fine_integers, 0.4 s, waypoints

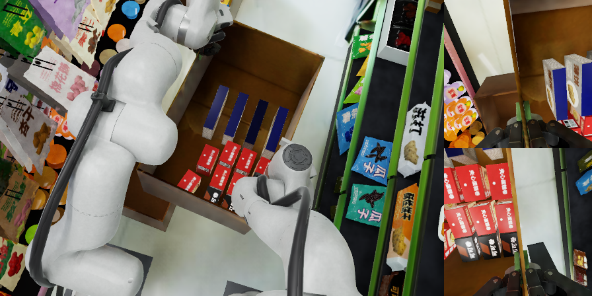R 349 -159 563, -1 0 -100, -12 -99 0, 5. L 719 172 559, -1 0 -100, -12 -99 0, 5. Camera 11 -3 1818, 32 1 -95, 28 -96 8
34935,-15862,56306,31334,-1814,-100,531,71911,17224,55936,-31358,1846,166,517

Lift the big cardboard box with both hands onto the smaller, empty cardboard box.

31582,-827,55406,31160,-3864,-33,3,72799,27015,54987,-31110,3962,117,4
